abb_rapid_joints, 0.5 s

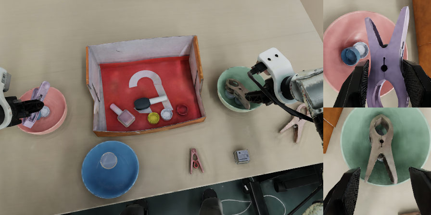R joints -71 -70 50 26 52 62 41, 355 -261 99, 40 24 -88, 42 -91 -5, 53. L joints -89 70 -83 50 -90 56 -32, 378 275 107, 51 -30 -80, -9 -95 29, 36. Camera 90 3 665, 41 -4 -91, -11 -99 0
T_ROB_R: MoveAbsJ [-70.5,-70.2,50.2,26.1,52.1,61.8,41.5], vmax, fine, tool0;
T_ROB_R: g_MoveTo 53.5;
T_ROB_L: MoveAbsJ [-88.8,70.0,-83.0,50.2,-89.9,55.9,-31.9], vmax, fine, tool0;
T_ROB_L: g_MoveTo 35.9;

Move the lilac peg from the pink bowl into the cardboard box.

T_ROB_R: g_MoveTo 54.2;
T_ROB_L: MoveAbsJ [-81.5,85.9,-75.3,29.3,-100.4,42.1,-25.4], vmax, fine, tool0;
T_ROB_L: g_MoveTo 0.0;
